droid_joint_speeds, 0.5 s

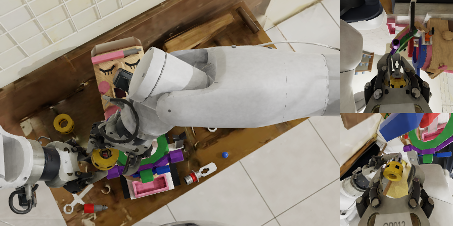R joints -13 -64 -6 -99 109 56 -12, 331 74 321, -11 50 -86, -50 -78 -38, 67. L joints 14 -39 22 -103 -148 33 16, 324 102 265, -10 -60 -79, 99 -2 -10, 22. Camera 175 1 1114, 25 -6 -97, -25 -97 0

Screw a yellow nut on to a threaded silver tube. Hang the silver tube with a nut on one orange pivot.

[0.32, -0.09, -0.36, 0.01, -0.99, -0.52, 0.91, 0.48, 0.00, 0.00, 0.00, 0.01, 0.00, 0.01, 0.00, 0.93]
